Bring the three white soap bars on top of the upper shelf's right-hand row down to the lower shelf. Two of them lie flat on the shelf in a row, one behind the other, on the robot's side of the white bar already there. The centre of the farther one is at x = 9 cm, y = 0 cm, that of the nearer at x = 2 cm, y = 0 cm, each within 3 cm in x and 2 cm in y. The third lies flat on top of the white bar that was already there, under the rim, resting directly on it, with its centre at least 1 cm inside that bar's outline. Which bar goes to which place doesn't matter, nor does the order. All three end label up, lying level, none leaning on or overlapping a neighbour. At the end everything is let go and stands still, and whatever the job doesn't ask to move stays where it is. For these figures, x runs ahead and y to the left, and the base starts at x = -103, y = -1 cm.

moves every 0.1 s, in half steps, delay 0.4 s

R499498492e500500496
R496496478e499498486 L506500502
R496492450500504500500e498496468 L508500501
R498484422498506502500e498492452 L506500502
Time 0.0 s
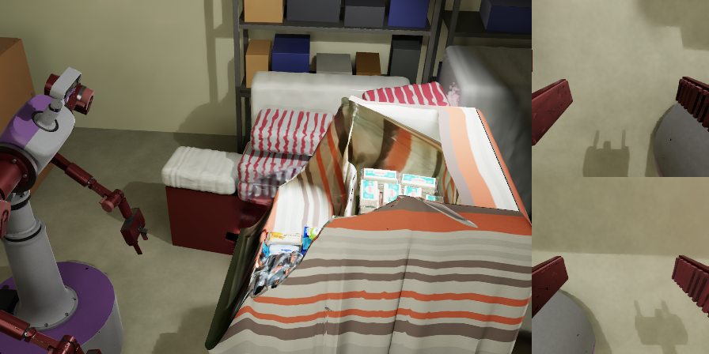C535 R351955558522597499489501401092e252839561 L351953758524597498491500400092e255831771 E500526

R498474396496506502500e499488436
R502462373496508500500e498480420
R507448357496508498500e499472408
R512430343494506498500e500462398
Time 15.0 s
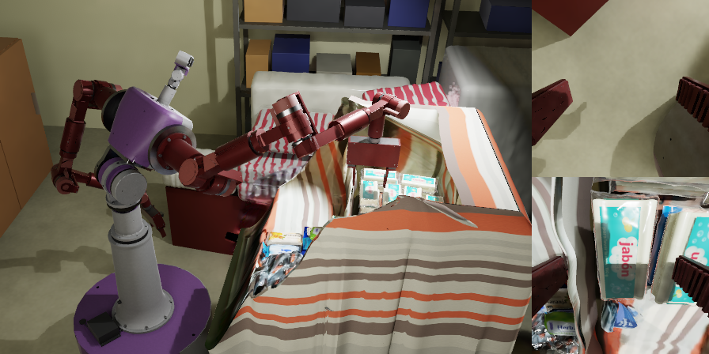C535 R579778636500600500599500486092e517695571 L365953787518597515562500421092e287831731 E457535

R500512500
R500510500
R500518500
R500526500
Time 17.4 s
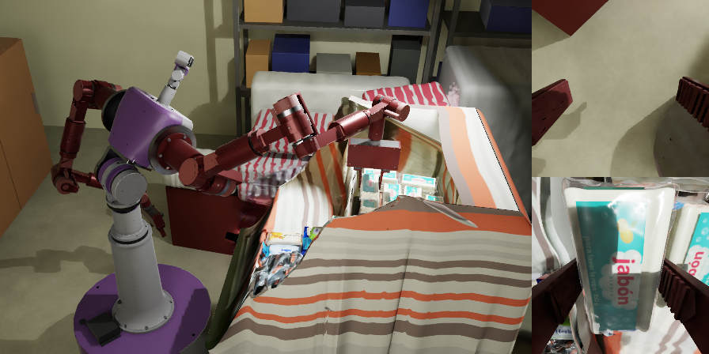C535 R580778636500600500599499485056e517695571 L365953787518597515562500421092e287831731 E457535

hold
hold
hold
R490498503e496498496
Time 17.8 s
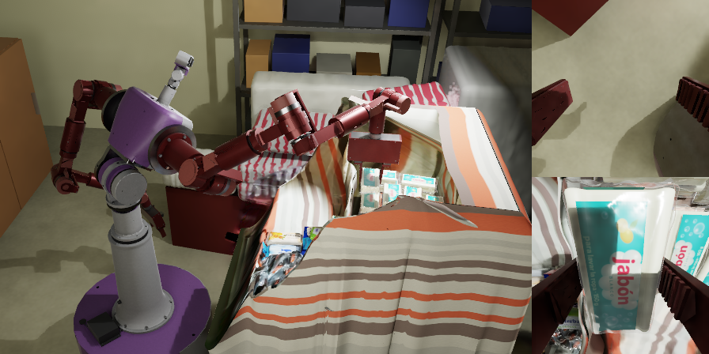C535 R580774636501600500599499485056e516694572 L365953787518597515562500421092e287831731 E457535

R461490510e483492485
R427484515500498498490e470486470
R399482518502496494490e457486455
R379484512501496492490e449488449
R371488504501496492490e447492447
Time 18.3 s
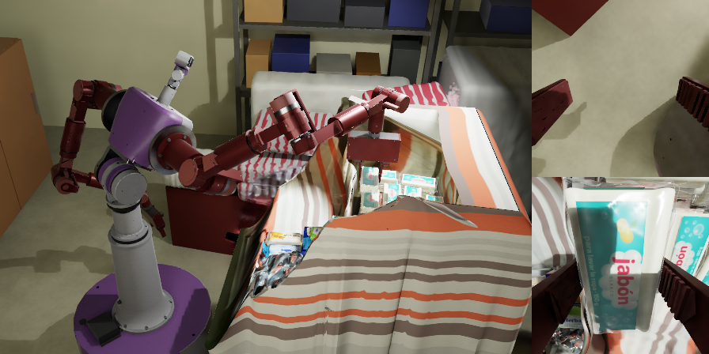C535 R576773637501600500599499485056e514693570 L365953787518597515562500421092e287831731 E457535

R378496494499496492490e449496449
R395502487499498492490e455500455
R419506487499498492490e464502464
R452506491498498494490e479502479
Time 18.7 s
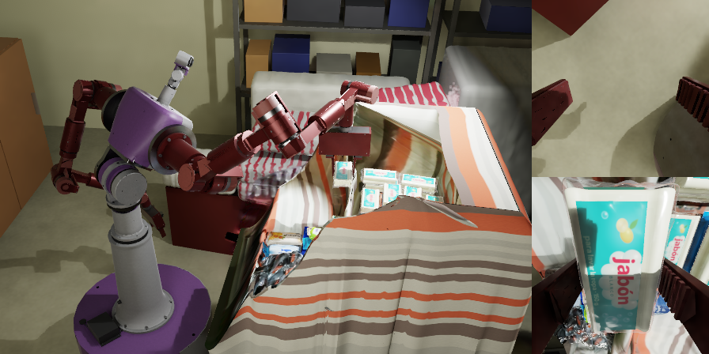C535 R551770640505600500599495487056e505691561 L365953787518597515562500421092e287831731 E457535

R482502495e493502492
hold
hold
hold
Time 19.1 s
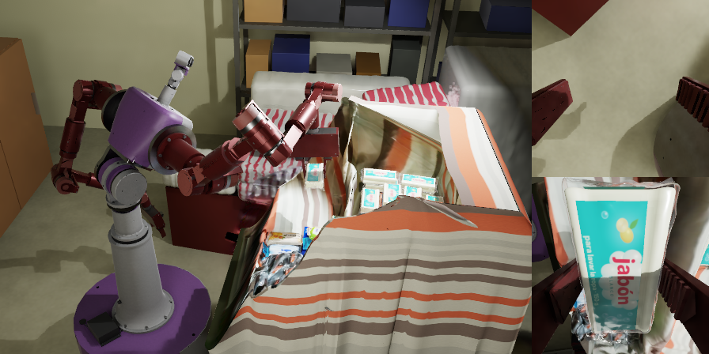C535 R532771637510599498599490488056e498691554 L365953787518597515562500421092e287831731 E457535

hold
R508520504e508502504
R525572510500502500490e529508516
R537630512498504498490e548514527
R530666508e560522536
R512672501498498502490e562526536
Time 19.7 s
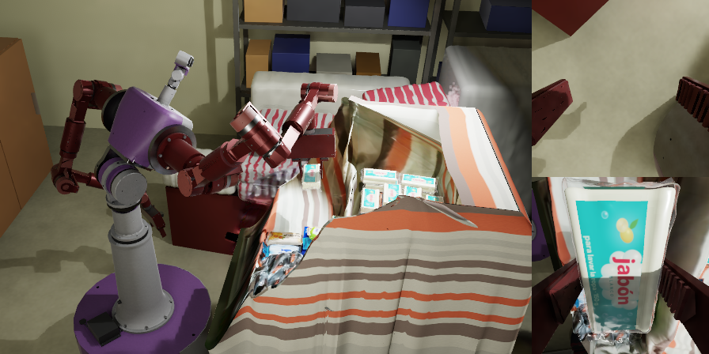C535 R533772638511599499599489488056e499691554 L365953787518597515562500421092e287831731 E457535

R496646496500496504490e550526529
R490592493e531518516
R494536496e512508505
R498506498
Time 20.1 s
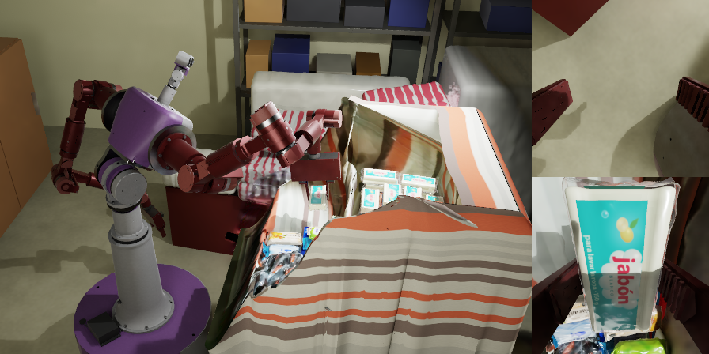C535 R539804640512599499598488487056e508695559 L365953787518597515562500421092e287831731 E457535

hold
hold
hold
R502512500
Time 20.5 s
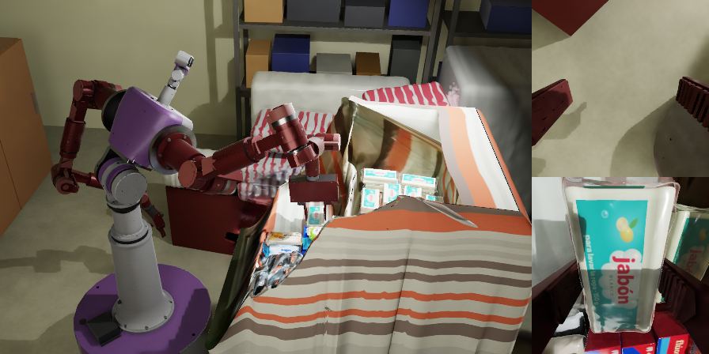C535 R538816639511599498599489488056e514698563 L365953787518597515562500421092e287831731 E457535

R504524500
R504528500
R502526498
R502516498
R500510500
R500510500
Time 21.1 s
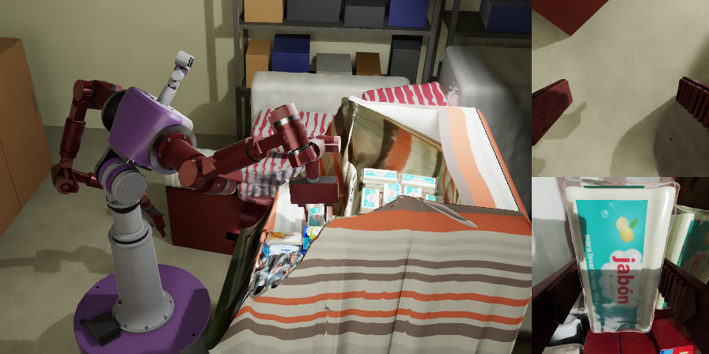C535 R539820640511599499599489488056e515698564 L365953787518597515562500421092e287831731 E457535

R500512500
R500512500
R498506498500500500514
R498502500500500500507
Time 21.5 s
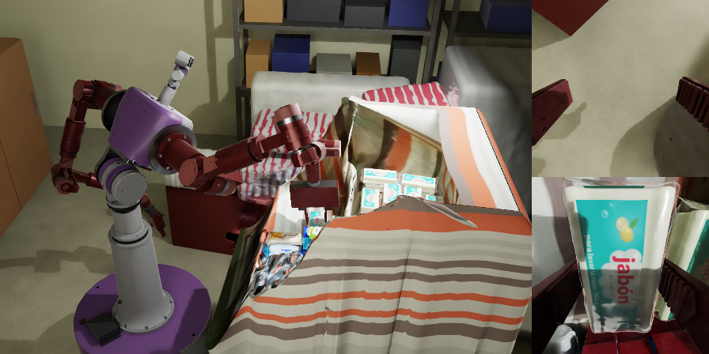C535 R539822640511599499599489488056e516699565 L365953787518597515562500421092e287831731 E457535

R498488500
R498476500
R500472500
R498472500
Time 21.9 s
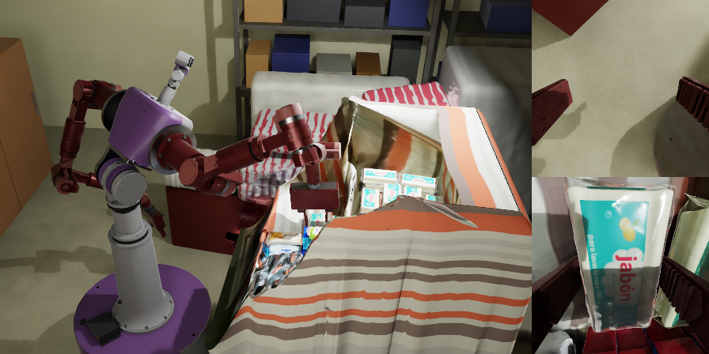C535 R539824640511599499599489488067e517699565 L365953787518597515562500421092e287831731 E457535

R498476502
R500482502500500500505
R500486500500500500505
R500492500
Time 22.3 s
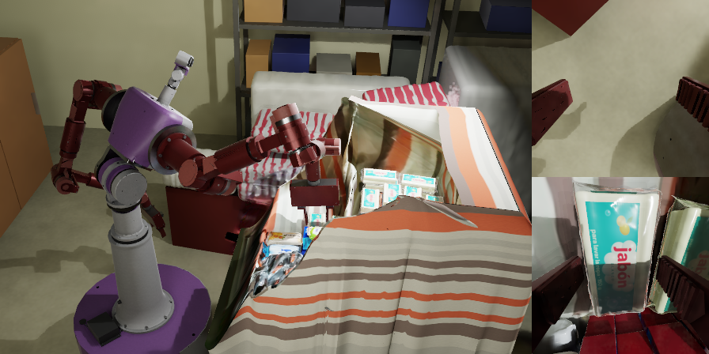C535 R539819639511599498599489488064e515698564 L365953787518597515562500421092e287831731 E457535

hold
hold
hold
R504482500500502502500e494498494
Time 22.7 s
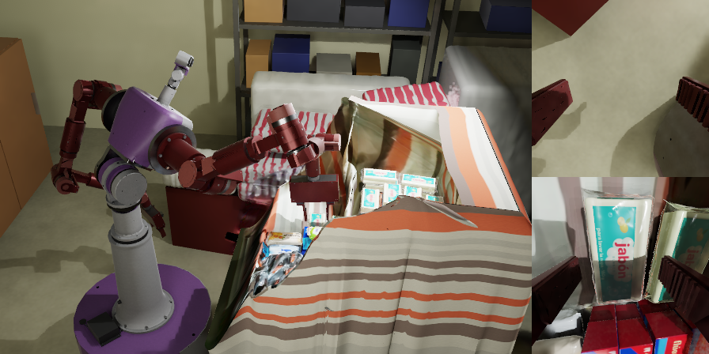C535 R539816639511599498599489488068e514698562 L365953787518597515562500421092e287831731 E457535

R508434501500506504500e481490485
R504378500500508504500e461480476
R490338499501506508500e452478471
R472330494503504512500e448480469
R462352492505500510500e454484473
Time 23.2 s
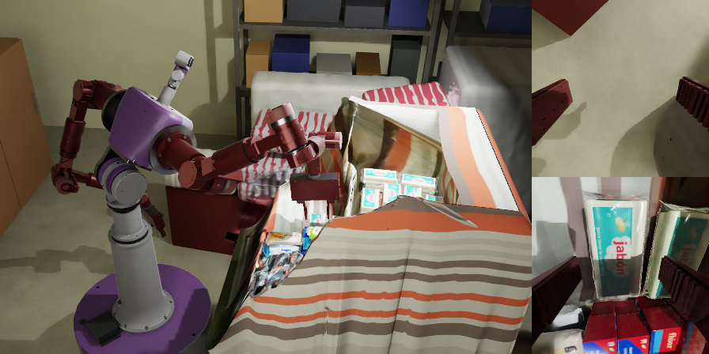C535 R539809639509600498599490486068e511696560 L365953787518597515562500421092e287831731 E457535

R468404494504498506500e469492482
R488462497e488498493
R498494500
hold
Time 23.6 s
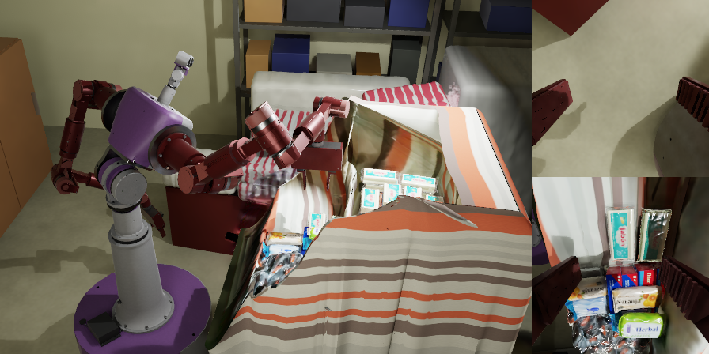C535 R534776638501600499599499484068e503693555 L365953787518597515562500421092e287831731 E457535

hold
hold
R510500503e504502502
R534498508502500502500e513500513
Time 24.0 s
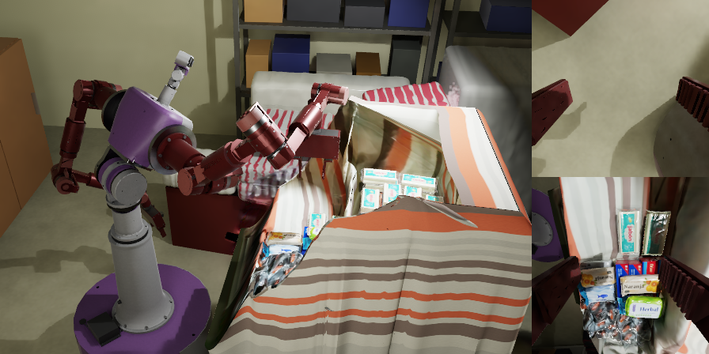C535 R532771638500600500599500484068e500692554 L365953787518597515562500421092e287831731 E457535

R563496512504502504500e523498523
R591496514e534498536
R616502511502502502500e543502547
R630510504502504502500e549506551
R639518493e551510555
R637526484500504500500e553516555
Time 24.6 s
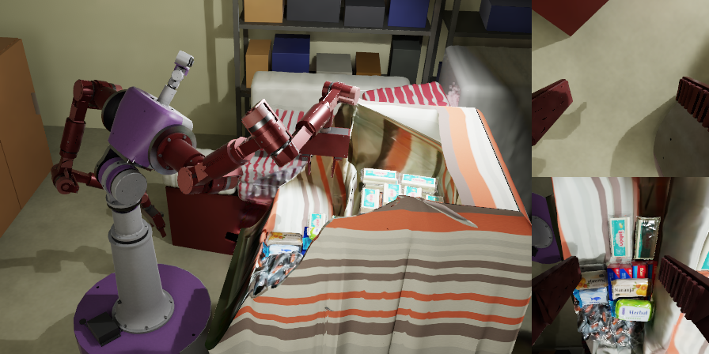C535 R545770640498600502599502483068e505692559 L365953787518597515562500421092e287831731 E457535

R630530476498504500500e551520553
R616532469496504498500e545522551
R596530470496504498500e537522542
R570524474496502500500e530520532
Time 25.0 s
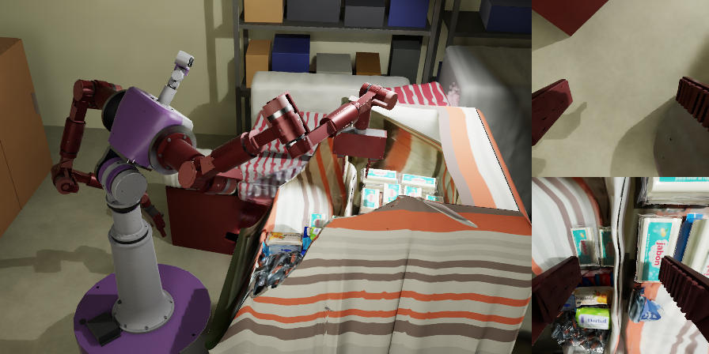C535 R575772639498600504598503482068e515694569 L365953787518597515562500421092e287831731 E457535

R539516482e517514519
R512506495e506504506
hold
hold
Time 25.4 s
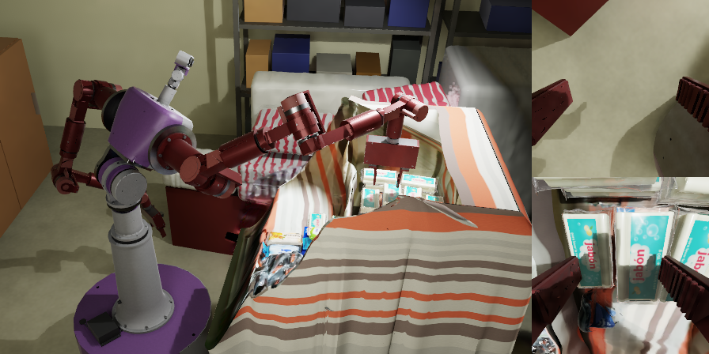C535 R595777633500600502598501480068e522698577 L365953787518597515562500421092e287831731 E457535

hold
hold
R488504501500498498500e495496492
R464512504500496498500e486494475
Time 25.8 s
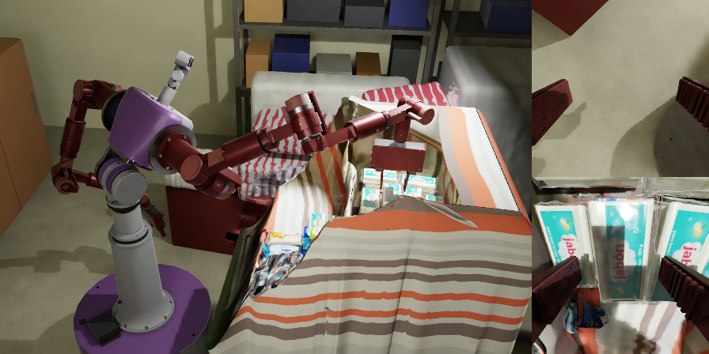C535 R598779632500600500598500480068e524699579 L365953787518597515562500421092e287831731 E457535

R460512505e488498475
R482504503e495500490
hold
hold
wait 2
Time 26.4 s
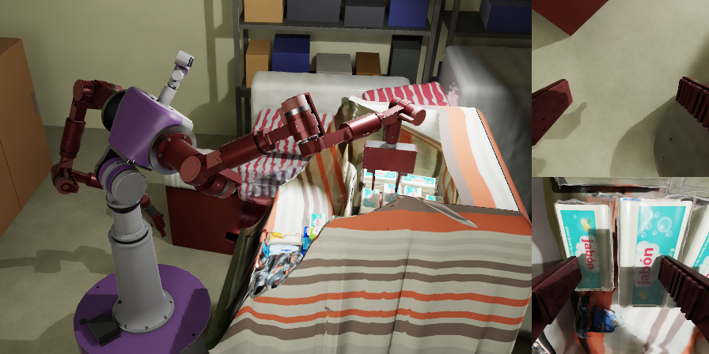C535 R592781633500600501598500482068e522698576 L365953787518597515562500421092e287831731 E457535

R500506500
R500510500
R502512500
R502512500
R494508500
R488502501
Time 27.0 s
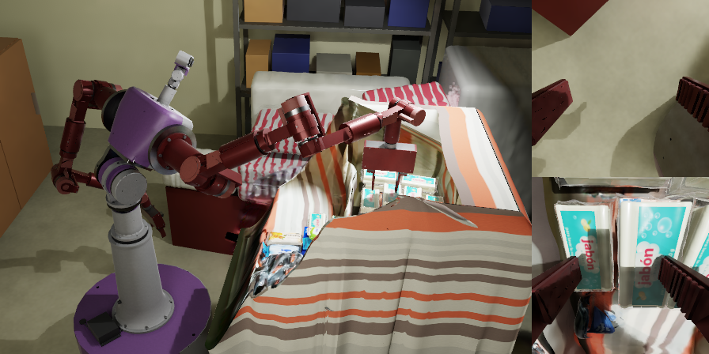C535 R592781633501600501598500482068e522698575 L365953787518597515562500421092e287831731 E457535

R492500501
R492502501
R488500501
R490500501
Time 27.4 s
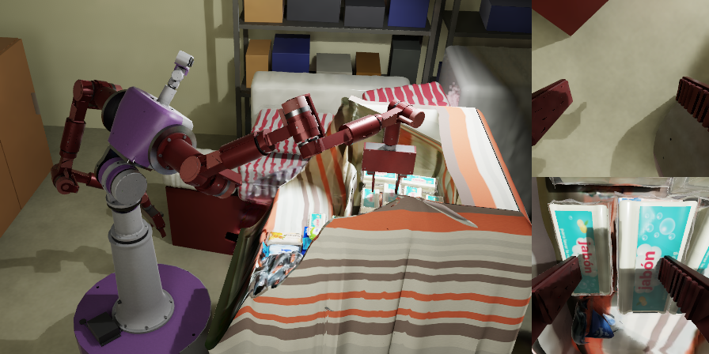C535 R592782633501600501598499482068e522699575 L365953787518597515562500421092e287831731 E457535

R492502501
R490502501
R492500501
R494500500
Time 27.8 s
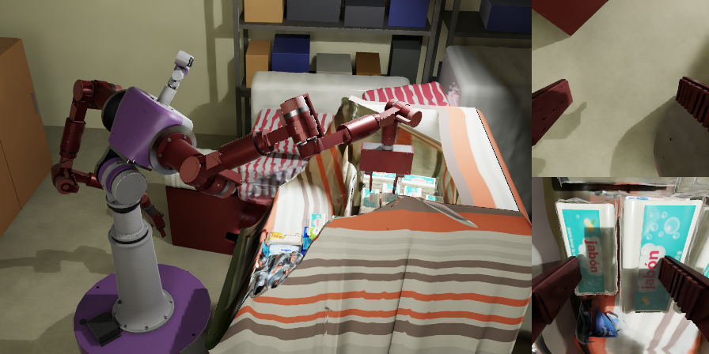C535 R590782634501600501598499482068e521698574 L365953787518597515562500421092e287831731 E457535

R496488500
R498476500
R498482500
R500492500
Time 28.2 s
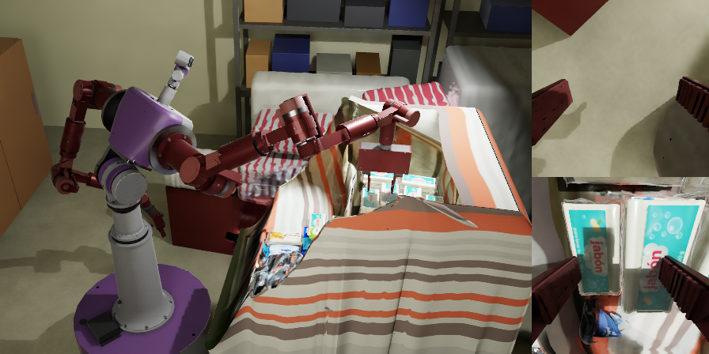C535 R588782634502600501598499482068e520698573 L365953787518597515562500421092e287831731 E457535

hold
hold
hold
R518498497e509502513
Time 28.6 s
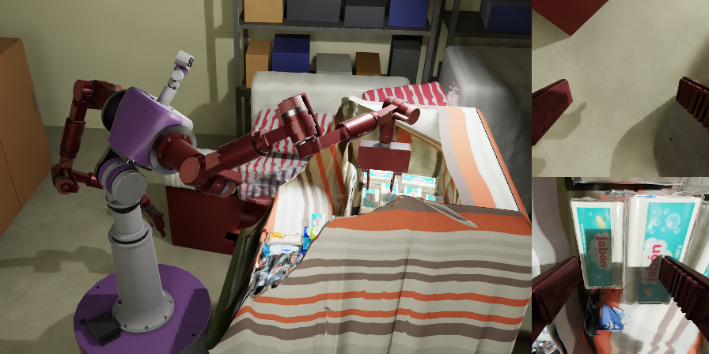C535 R588780633501600500598499481068e520697573 L365953787518597515562500421092e287831731 E457535

R551494491e520508529
R553496491e522510531
R524500496e513506517
hold
hold
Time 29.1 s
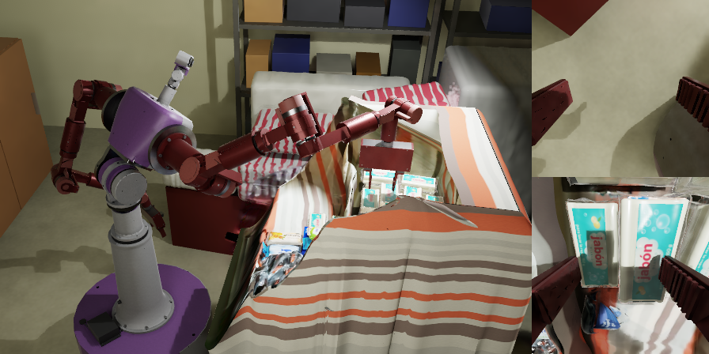C535 R591779633501600501598499482068e521697574 L365953787518597515562500421092e287831731 E457535

hold
hold
R496512502
R494522502498498502500
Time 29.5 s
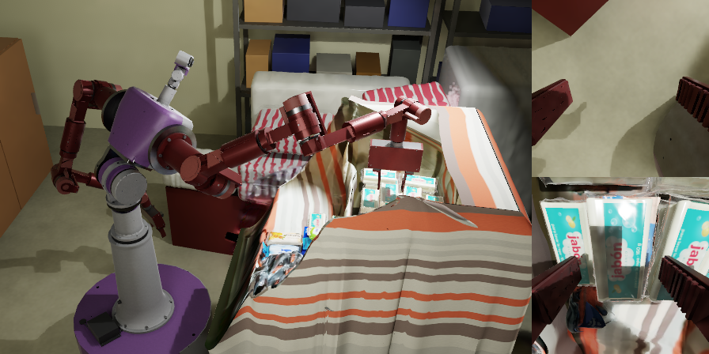C535 R596779631501600500598499481068e523699578 L365953787518597515562500421092e287831731 E457535

R496514500
R500516500
R500524500
R500528500
R500520500
R500512500
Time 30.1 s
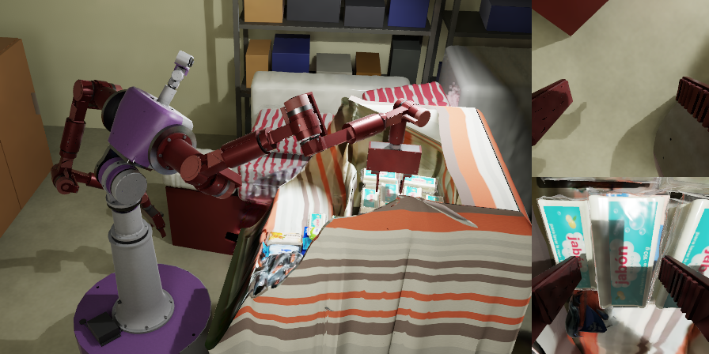C535 R595782632500600500598500483068e524699578 L365953787518597515562500421092e287831731 E457535

R500510500
R500506500500500500460
R500502500500500500460
R500500498500500500460
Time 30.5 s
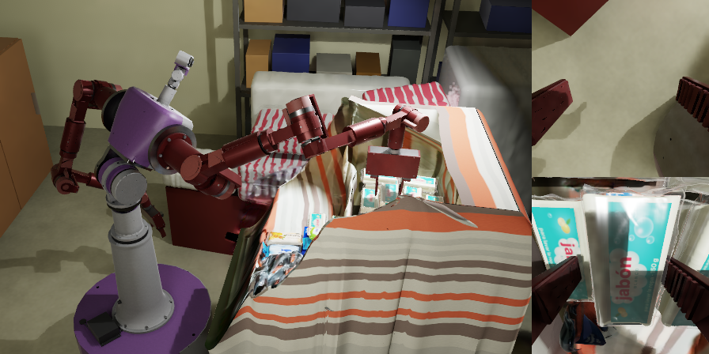C535 R595786633500600500599500483068e524700578 L365953787518597515562500421092e287831731 E457535

R500500500500500500460
R500500500500500500460
R500488498
R500476500
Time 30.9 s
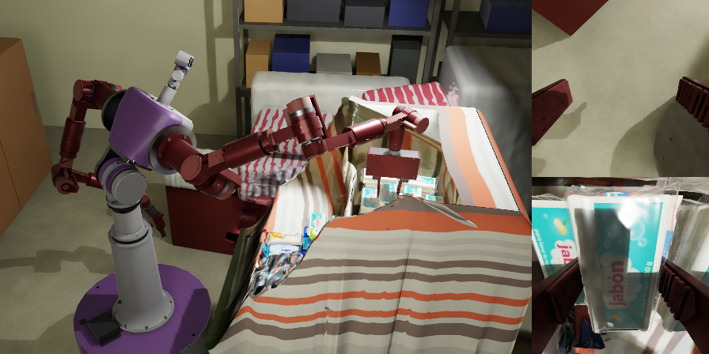C535 R595787633500600500599500483056e525701578 L365953787518597515562500421092e287831731 E457535

R500472502
R500472502
R500472500
R500472500
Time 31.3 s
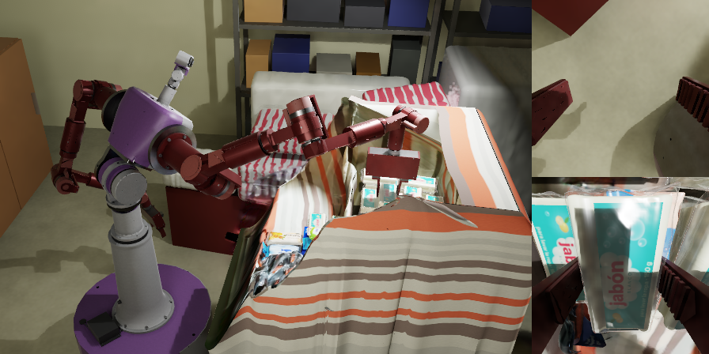C535 R595785632499600500598501483056e524700578 L365953787518597515562500421092e287831731 E457535

R500472500
R500472502
R500472502
R500472500
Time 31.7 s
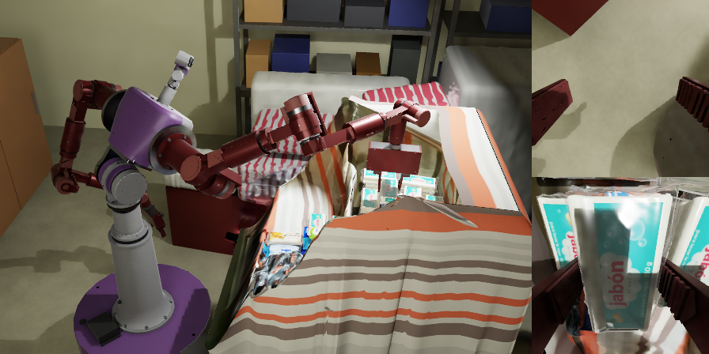C535 R595780631500600499598500482056e523699578 L365953787518597515562500421092e287831731 E457535

R502484502
R500496502
hold
hold
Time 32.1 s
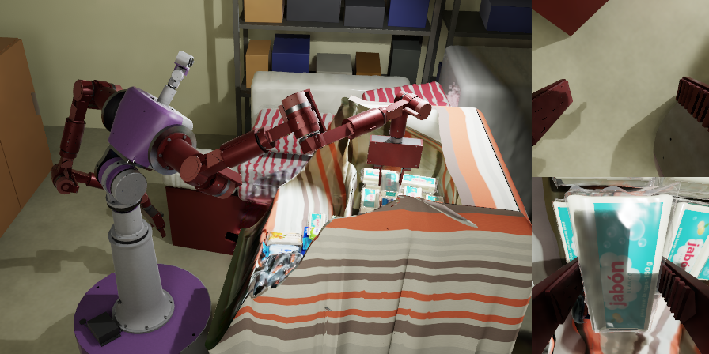C535 R595774631500600499598500482056e523697579 L365953787518597515562500421092e287831731 E457535

R494498504e496498494
R469492512502500500490e487492485
R439486520504498502490e476486470
R410482526504496502490e466484460
R388482527504496502490e459484449
